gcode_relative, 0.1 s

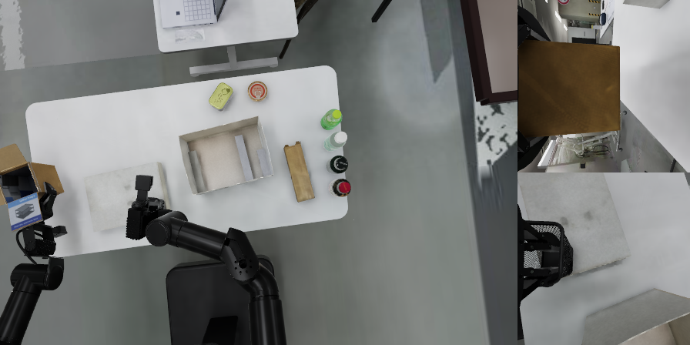R 476 122 135, 23 6 -97, -20 -97 -11, 24. L 578 506 171, 93 27 -26, -28 96 1, 104. Camera 470 -233 1366, 6 -2 -100, -11 -99 1

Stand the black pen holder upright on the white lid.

T1 G91 G1 X0.0 Y0.0 Z0.0 A0.0 B0.0 C0.0 S9.4
T2 G91 G1 X0.0 Y0.0 Z0.0 A0.0 B0.0 C0.0 S63.2
